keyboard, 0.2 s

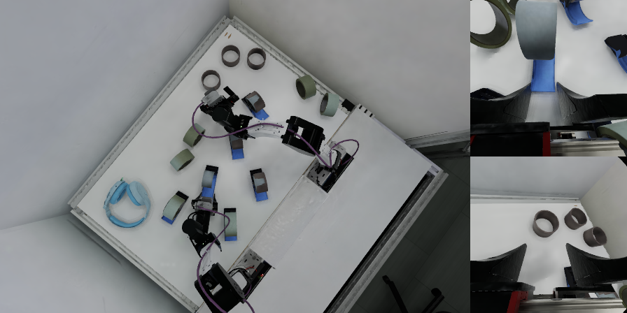R -66 1098 342, -41 33 85, 80 -31 51, 91. L -113 1161 -89, 11 40 91, 99 0 -12, 55. Camera 1184, 1 100 7, 100 -1 0

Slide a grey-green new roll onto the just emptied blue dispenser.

R> d3 r12 s26 i2 q2 l4 x3 L> x25
